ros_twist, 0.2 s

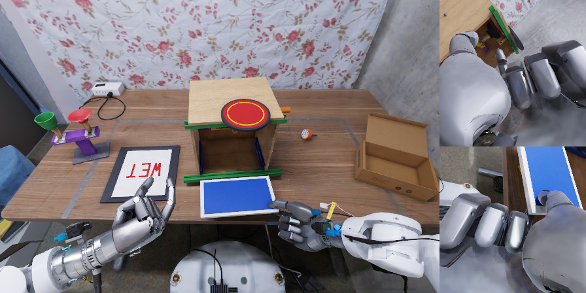R 313 -108 65, 43 90 -12, 10 8 99, 6, tips -51 -156 224, -52 -169 226, -20 -142 134, -1 -145 130, 17 -145 120. L 298 172 215, 94 -9 34, -18 -95 25, 35, tips -77 146 216, -78 192 217, -35 150 115, -16 152 116, 7 157 113. Camera 42 28 609, 68 1 -74, 0 -100 -1

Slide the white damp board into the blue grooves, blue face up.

right_twist: {linear: {x: 0.023, y: 0.006, z: -0.008}, angular: {x: 0.00, y: 0.00, z: 0.00}}
right_gripper: {position: 0.000}
right_thumb: {thumb_x: 0.000, thumb_y: 0.000, thumb_z: 0.000}
right_index: {index_x: 0.000, index_y: 0.000, index_z: 0.000}
right_middle: {middle_x: 0.000, middle_y: 0.000, middle_z: 0.000}
right_ring: {ring_x: 0.000, ring_y: 0.000, ring_z: 0.000}
right_little: {little_x: 0.000, little_y: 0.000, little_z: 0.000}
left_twist: {linear: {x: 0.000, y: 0.000, z: 0.000}, angular: {x: 0.00, y: 0.00, z: 0.00}}
left_gripper: {position: 0.034}
left_thumb: {thumb_x: 0.000, thumb_y: 0.000, thumb_z: 0.000}
left_index: {index_x: 0.000, index_y: 0.000, index_z: 0.000}
left_middle: {middle_x: 0.000, middle_y: 0.000, middle_z: 0.000}
left_ring: {ring_x: 0.000, ring_y: 0.000, ring_z: 0.000}
left_little: {little_x: 0.000, little_y: 0.000, little_z: 0.000}
